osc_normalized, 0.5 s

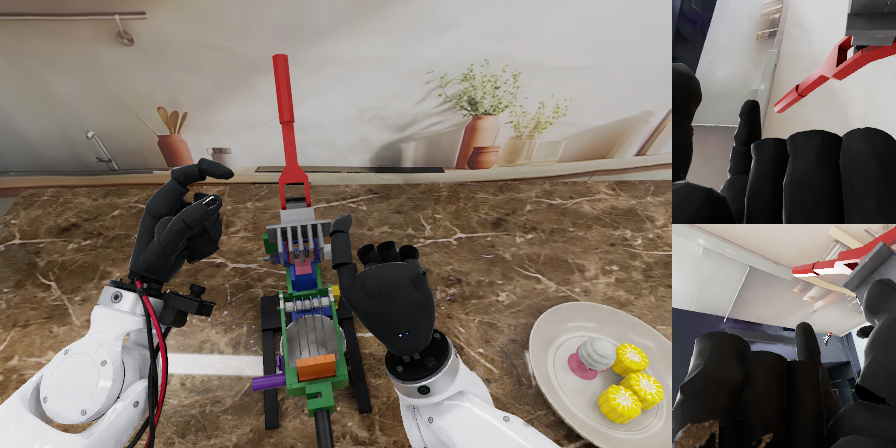R 468 -30 270, 76 65 -6, -9 1 -100, 46, tips -6 -118 204, 8 -174 197, -25 -133 94, -8 -135 88, 8 -125 80. L 483 116 336, 6 -67 74, 100 0 -8, 35, tips -14 126 201, -2 168 193, -23 131 94, -13 128 84, 4 124 76. Camera 160 -10 625, 69 0 -73, 0 -100 0

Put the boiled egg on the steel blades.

[-0.013, -0.013, -0.002, 0.000, 0.000, 0.000, 0.04, 0.000, 0.000, 0.000, 0.000, 0.000, 0.000, 0.000, 0.000, 0.000, 0.000, 0.000, 0.000, 0.000, 0.000, 0.000, 0.000, 0.000, 0.000, 0.000, 0.000, 0.000, 0.21, 0.000, 0.000, 0.000, 0.000, 0.000, 0.000, 0.000, 0.000, 0.000, 0.000, 0.000, 0.000, 0.000, 0.000, 0.000]
